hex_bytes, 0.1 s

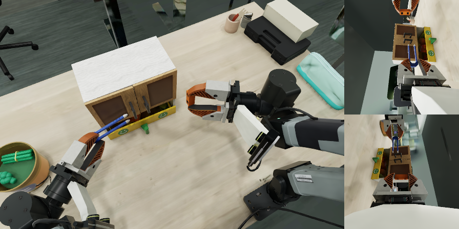R 56 475 291, -99 5 12, -4 -99 9, 53. L -200 515 191, 39 4 92, 4 100 -6, 36. Camera 659, 0 89 46, 100 0 0

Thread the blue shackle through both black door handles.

800800800800800800A4F800800800800800800CE6
